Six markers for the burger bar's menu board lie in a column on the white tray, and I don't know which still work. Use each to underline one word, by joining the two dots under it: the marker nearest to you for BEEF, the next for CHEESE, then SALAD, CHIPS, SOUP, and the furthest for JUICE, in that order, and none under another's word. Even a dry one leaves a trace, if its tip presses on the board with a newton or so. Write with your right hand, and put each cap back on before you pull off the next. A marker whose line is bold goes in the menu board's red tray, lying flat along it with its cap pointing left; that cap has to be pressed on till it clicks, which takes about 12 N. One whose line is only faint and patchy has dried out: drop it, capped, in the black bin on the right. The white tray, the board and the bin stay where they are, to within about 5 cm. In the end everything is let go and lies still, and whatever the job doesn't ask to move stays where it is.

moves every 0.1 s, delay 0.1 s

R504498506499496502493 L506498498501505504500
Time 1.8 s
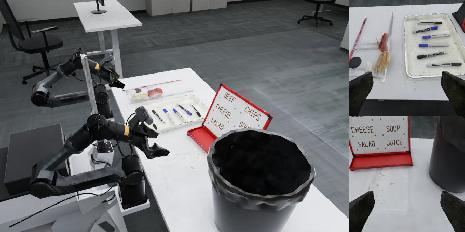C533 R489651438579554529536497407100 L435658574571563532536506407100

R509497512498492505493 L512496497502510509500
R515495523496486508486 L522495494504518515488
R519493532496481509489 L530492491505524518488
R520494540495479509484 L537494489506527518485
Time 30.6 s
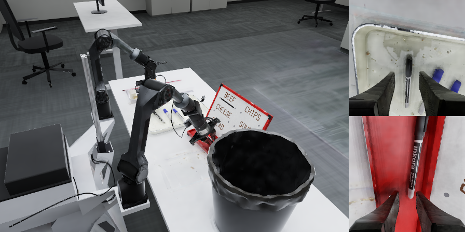C533 R542698499544588516576454545027 L472696574502600494584501554035

R487472501
R492484503
R495491505
R496493506
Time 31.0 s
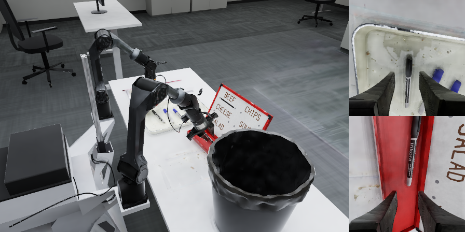C533 R539691497545588516576453545031 L472696574502600494584501554035

R497493506
R497493506
R498494505
R499496504
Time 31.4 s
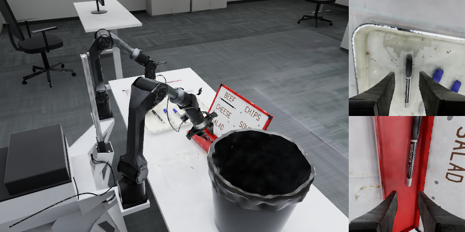C533 R538691498545588516576453545031 L472696574502600494584501554035

R500497503
R500498502
R501499501
R501499501
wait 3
R491495501503504504500 L502510501500502500500
R481490500506508507500 L504520502500504500500
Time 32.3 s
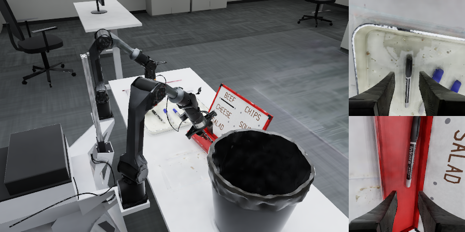C533 R538690499545588517576453545031 L472696574502600494584502554035

R466485499511514512500 L505526503500504499500
R455483497513518516500 L507526503500504498500
R448483495514521519500 L507521501500503497500
R446483494514521520500 L506517500500501497500
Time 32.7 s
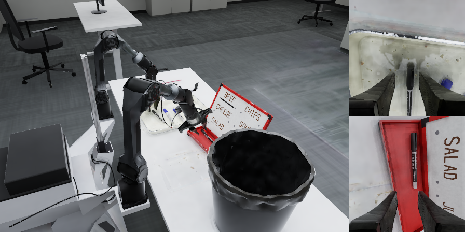C533 R528683500538590523586457527031 L471704575499600494586504551035

R447483494514522520500 L505512499
R447483494514522520500 L505509499
R447483494515522520500 L505505499
R447482495515522520500 L505503499
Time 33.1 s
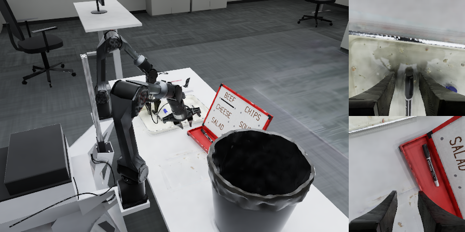C533 R511676500527591532596472499031 L472708575500600494586503551035

R453485495513519518500 L504503499500501498465
R460487496511517517500 L504503499500501498465
R469492496507513513500 L502502499500500499478
R475495496505511511500 L501502499500500500487
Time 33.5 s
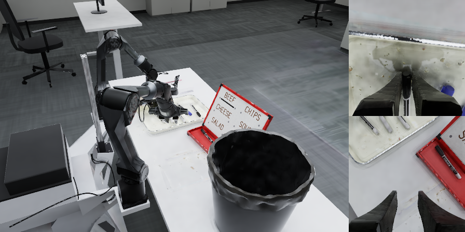C533 R497669499519588543597491476031 L473708576501600494586502550014

R483498496503508507500 L500497499500500500487
R488500496502505505500 L500491499500500500487
R494502497500503503500 L502479496499502499490
R497503497 L505467494499504497490
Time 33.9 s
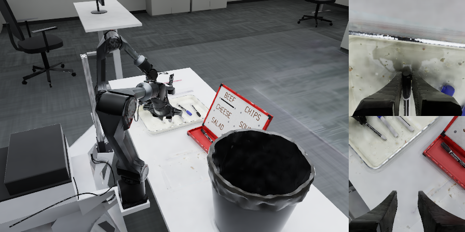C533 R492667499517587546595499468031 L472708575501600494586502550014

R498504498 L517461478497512491490
R498504498 L529462462496520486490
R499504498 L537467449494526482490
R499504497 L540470443493529480490
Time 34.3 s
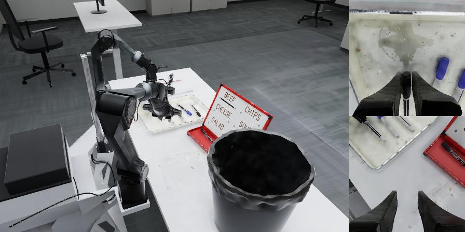C533 R491667499516587546595499467031 L476699568507599489592498539014

R499503497 L542471442493529479490
R499503498 L544471442493529478490
L545470442493529477490
L545470441493529477490
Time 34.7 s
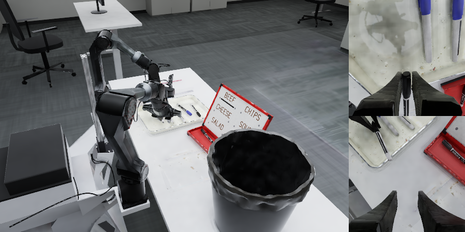C533 R491668499516588545594500467031 L486693549518595476598483508014

L540473448494526480490
L535476454495522482490
L528480465496517485490
L524482471497513487490
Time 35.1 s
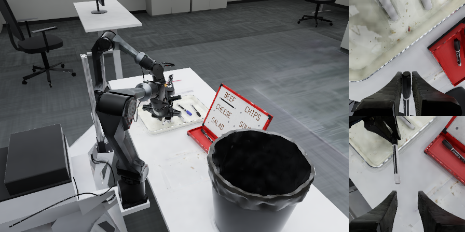C533 R491668499516588545594500467031 L496687532526589462593466484014

L519484480497509490490
L515486486498506492490
L511488491499504494490
L509489494499502495490
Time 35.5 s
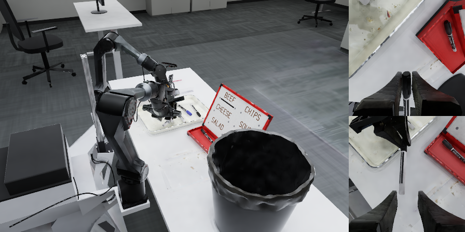C533 R491668499516588545594500467031 L500686527528586457588459476014

L508489496499501496490
L508489497499501496490
L507490497500501496490
L507490497500501496490
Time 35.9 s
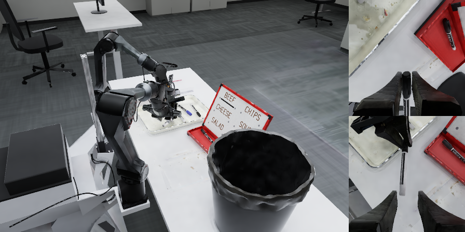C533 R491668499516588545594500467031 L500685526528585456588458475014

L505492497500501497490
L504493498
L502495499
L501497500
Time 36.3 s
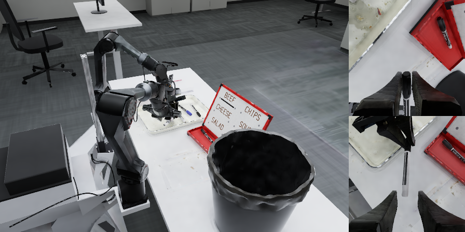C533 R491668499516588545594500467031 L502684525530585456586457475014

hold
hold
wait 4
R501511507500503500500
R502523513500506500500
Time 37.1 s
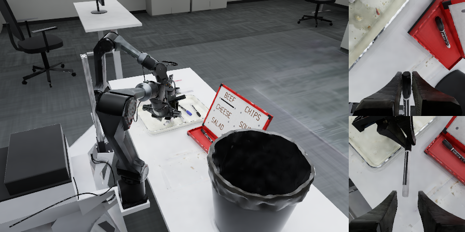C533 R491668499516588545594500467031 L502683525530584456586456475014

R505530518501506500500
R507530519501504500500
R506520515
R504511511
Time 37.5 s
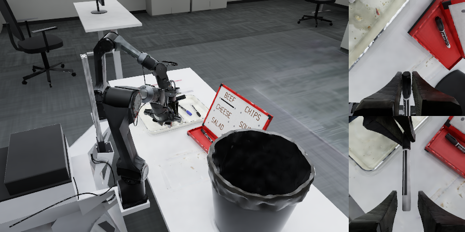C533 R492677503518589542592500461031 L502683525530584456586456474014

R502503506502500499492
R501499504502499499492
R501498502501499499472
R501497502501499499476
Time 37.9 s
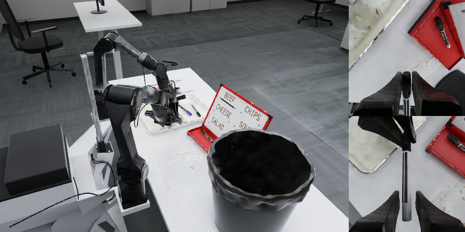C533 R492679504518589543592500461018 L502683525530584456586456474014

R499499498500500500488 L503501505501498499490
R498501493498500500488 L506501510502497498490
R496503489496500501488 L510502516503496497490
R495505484495500502490 L514502521504495496490
R493505481494500502490 L516503525505494495490
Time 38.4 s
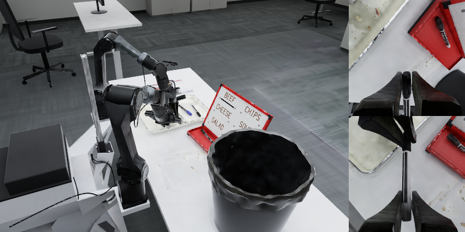C533 R492679504518589543592500461012 L502683525530584456586456474014

R492506477493500502490 L519503530505493494490
R492503476494500502490 L517504529504494495490
R491500475496499501490 L515506529503495497490
R491496477498499500490 L509506522501497499490
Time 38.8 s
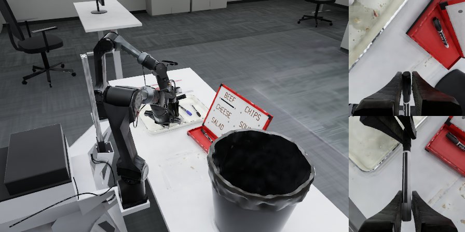C533 R491678501518589543592500461012 L504683528532584457585454474014

R493493485502499499490 L498503501498501503490
R507485480505500498490 L490504502497502504490
R519482468504501498490 L486504512497501503490
R536481485501508500490 L485505517498501503490
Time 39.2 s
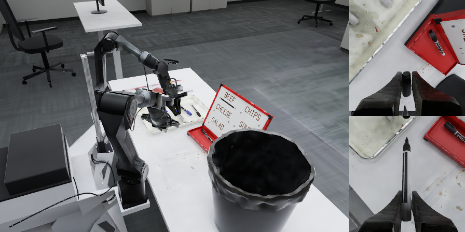C533 R490677493518589542592499461012 L505683532533584458585454475014

R545481509498516502490 L485505519
R551479537498522503490 L488504514
R555480550497525503490 L489504510
R556483553496526503490 L492504505
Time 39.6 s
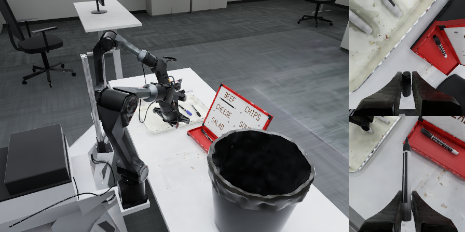C533 R503671496522591536585501447012 L503683537533584457585454474014

R555485552495527503490 L493504502
R548492542496521502490 L494504501
R542498531498515501490 L494504501
R532503519499508500490 L495504500
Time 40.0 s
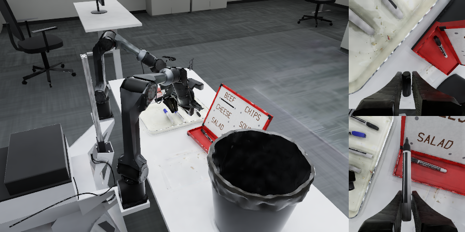C533 R520668513527593525568500427012 L502683538533584457585454474014

R526505512499504500490 L495505500
R518503507 L496504500
R514501505 L497503500
R509498503 L499502500
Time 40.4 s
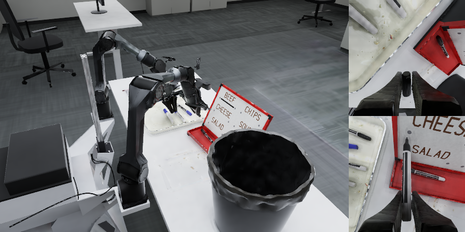C533 R527671517527594522564499423012 L501684538532584456586455475014

R507497502 L499501500
R505496501
R504496501
R504496501
R504496501
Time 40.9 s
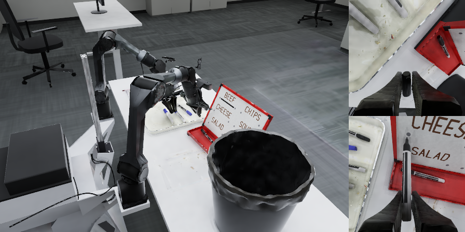C533 R528671517528594522564499423012 L501684538531584456586455475014

R504497500
R502498500
hold
hold
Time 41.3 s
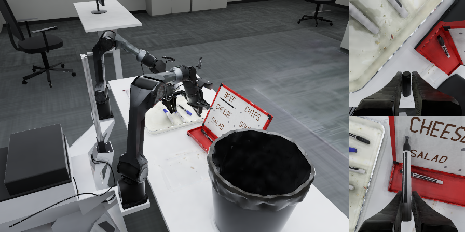C533 R529670517528593522564499423012 L501684538531584456586455475014

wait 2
R501507503
R504514506
R507514508
R510510509
R512504505
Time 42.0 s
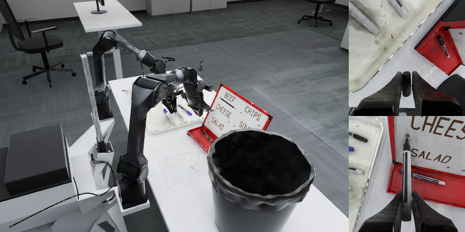C533 R530674518527594521564498423012 L501684538531584456586455475014

R512501502
R515501494
R518501487502501498490
R523500477502501498490
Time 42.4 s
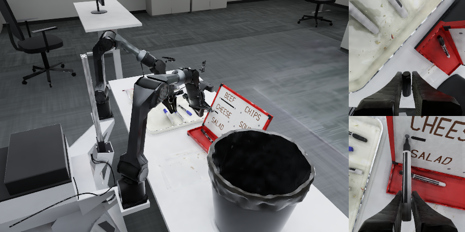C533 R531674518525594521566499425012 L501684538531584456586455475014

R527500469502503498490
R529499464502503497490
R528497464502503497490
R521497476503503497490
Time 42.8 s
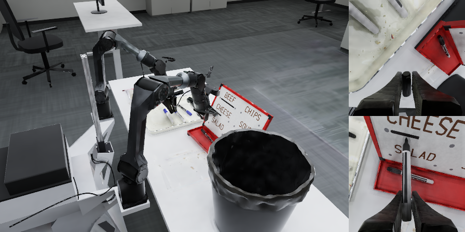C533 R536675509525595521566500425012 L501684538531584456586455475014

R519496479503503497490
R518496481503502497490
R518496480503502497490
R515496486502502497490
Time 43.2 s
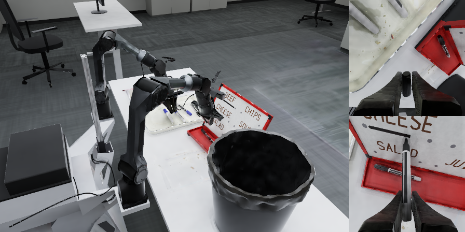C533 R540675502525594522566500425012 L501684538531584456586455475014

R512496489502502497490
R512496490502502497490
R512497488502502498490
R511497489503502498490
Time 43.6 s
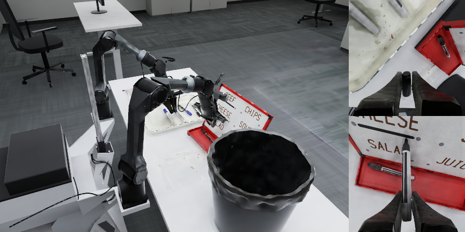C533 R542674498525594522566500425012 L501684538531584456586455475014

R511497490503502498490
R511497491502502497490
R510497492502502497490
R509497494502502497490
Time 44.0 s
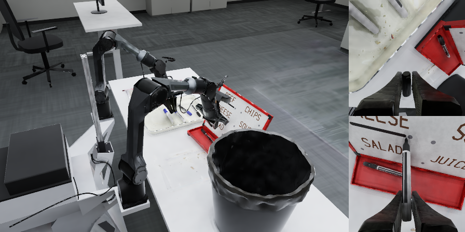C533 R543674495524594522566501425012 L501684538531584456586455475014

R508496496502502497490
R507496498502502497490
R507497499502502497490
R507496499503502497490
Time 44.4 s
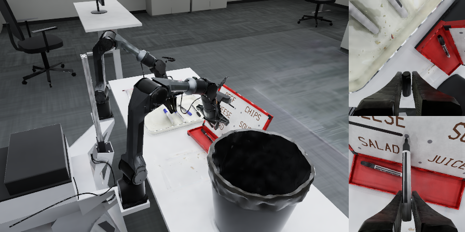C533 R544674494525594522566500425012 L501684538531584456586455475014

R500500500500500500490
R500500500
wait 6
R490495495
R480491490
R456491486502494499490
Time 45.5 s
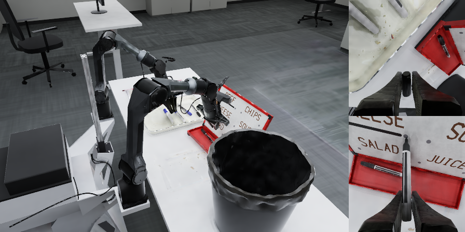C533 R543674493525594522566500425012 L501684538531584456586455475014

R437494484503488498490
R422500487504481497490
R417503491505478496490
R415505493506476496490 L502500496
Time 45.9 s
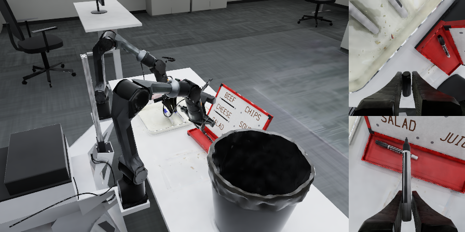C533 R525671488525593528574500433012 L501684538531584456586455475014

R416506493507476496490 L504500491
R422507499506478496490 L507500485
R428509504506480497490 L510500479
R450510517504487498490 L512499481
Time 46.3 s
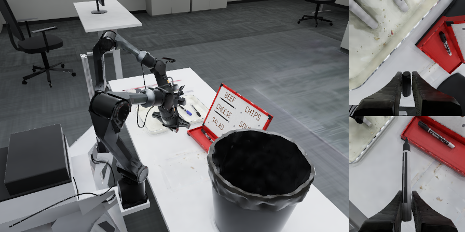C533 R498672487520589540589501454012 L500684535530584455586456474014

R471512526502494498490 L513499484
R490510527 L511499489
R499509523 L510499492
R501506517 L508499496
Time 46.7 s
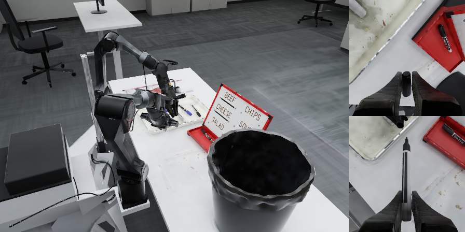C533 R489675494519588544592500460012 L502685530529584455586457475014

R501504512 L507499498
R500503506 L506499499
R498503503 L506498499
R498503501 L506498499
